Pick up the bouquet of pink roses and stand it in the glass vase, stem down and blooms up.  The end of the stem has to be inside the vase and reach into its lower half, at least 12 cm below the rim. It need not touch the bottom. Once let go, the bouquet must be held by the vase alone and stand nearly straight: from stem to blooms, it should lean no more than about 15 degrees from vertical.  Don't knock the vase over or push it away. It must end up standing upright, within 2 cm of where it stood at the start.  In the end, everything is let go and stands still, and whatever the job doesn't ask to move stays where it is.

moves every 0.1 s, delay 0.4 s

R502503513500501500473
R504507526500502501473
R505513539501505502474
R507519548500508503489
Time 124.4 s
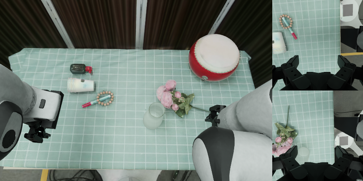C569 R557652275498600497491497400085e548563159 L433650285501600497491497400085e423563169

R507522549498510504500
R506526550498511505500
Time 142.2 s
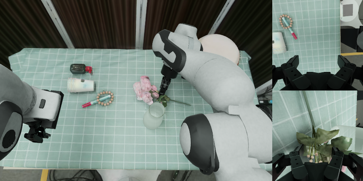C569 R529713327474573437476432431058e550601267 L433650285501600497491497400085e423563169

hold
hold
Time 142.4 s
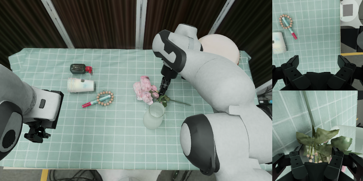C569 R528713327474574438476433430058e550600267 L433650285501600497491497400085e423563169

hold
hold
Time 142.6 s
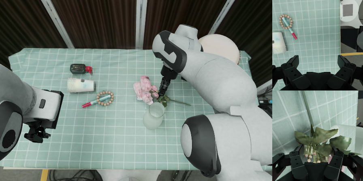C569 R528713326473574439477433429058e550599266 L433650285501600497491497400085e423563169

hold
hold
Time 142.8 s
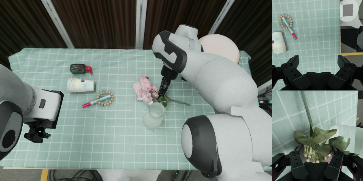C569 R528712326473574439477433429058e550598266 L433650285501600497491497400085e423563169

hold
hold
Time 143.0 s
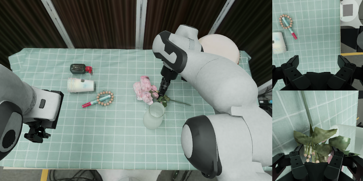C569 R528713326472574439477433429058e550598266 L433650285501600497491497400085e423563169

hold
hold
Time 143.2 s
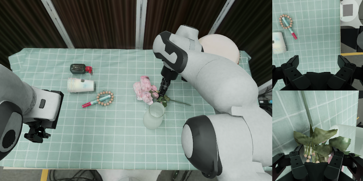C569 R528713326472574439477433429058e551598266 L433650285501600497491497400085e423563169

hold
hold
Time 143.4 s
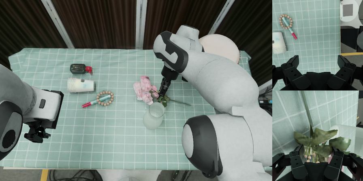C569 R528713326471574439477433429058e551598266 L433650285501600497491497400085e423563169

hold
R500500503499500500488
R501500506499500500488
R501500507499500500488
R501500507
R501500507
